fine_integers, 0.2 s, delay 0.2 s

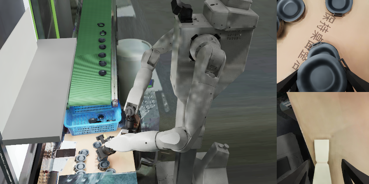R 413 34 38, 10 46 -88, 95 -31 -5, 50. L 574 172 64, 29 -42 -86, -84 -54 -2, 62. Base. Head -6 61. Camera 435 1464 1418, -5 -82 -56, -100 6 0
41321,3371,3769,-22491,-16078,-5181,4971,57357,17159,6385,24751,-13612,6919,6203,0,0,0,-1002,10569

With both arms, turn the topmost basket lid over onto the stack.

41373,3723,3232,-22505,-16043,-5178,4973,57959,16187,6143,24747,-13612,6911,5760,0,0,-1,-1002,10585
